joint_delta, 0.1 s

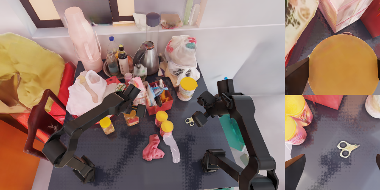R joints -3 59 61 -71 -17 -35, 213 -266 205, 37 27 -89, 58 -81 -1, 86. L joints -43 90 71 -48 -10 -24, 286 80 144, 40 -13 -91, -29 -96 1, 69. Camera -125 28 877, 56 -3 -83, -7 -100 -2

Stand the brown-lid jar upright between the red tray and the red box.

R500500500500500500499 L463587595495497500459
